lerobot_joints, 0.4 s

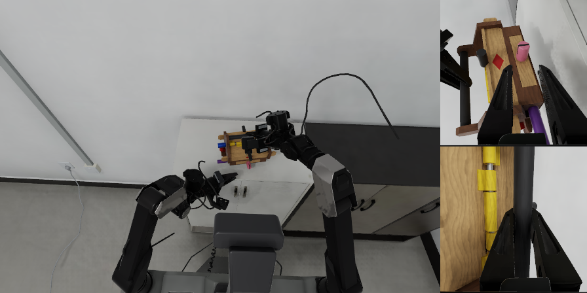R joints 27 126 -112 22 14 -79, 483 -42 168, 55 58 -60, 67 11 73, 16. L joints -33 125 -33 -83 -27 100, 353 10 80, 48 -86 -17, -3 18 -98, 25. Camera -84 50 927, 56 2 -83, 3 -100 0
{"right_j1.pos": 26.9, "right_j2.pos": 126.4, "right_j3.pos": -111.7, "right_j4.pos": 21.5, "right_j5.pos": 14.1, "right_j6.pos": -79.3, "right_grip.pos": 15, "left_j1.pos": -33.3, "left_j2.pos": 125.3, "left_j3.pos": -33.0, "left_j4.pos": -83.2, "left_j5.pos": -27.3, "left_j6.pos": 100.2, "left_grip.pos": 24}

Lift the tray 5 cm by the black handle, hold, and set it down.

{"right_j1.pos": 27.0, "right_j2.pos": 125.8, "right_j3.pos": -112.7, "right_j4.pos": 21.6, "right_j5.pos": 13.6, "right_j6.pos": -79.3, "right_grip.pos": 0, "left_j1.pos": -33.3, "left_j2.pos": 125.3, "left_j3.pos": -33.0, "left_j4.pos": -83.2, "left_j5.pos": -27.3, "left_j6.pos": 100.2, "left_grip.pos": 24}
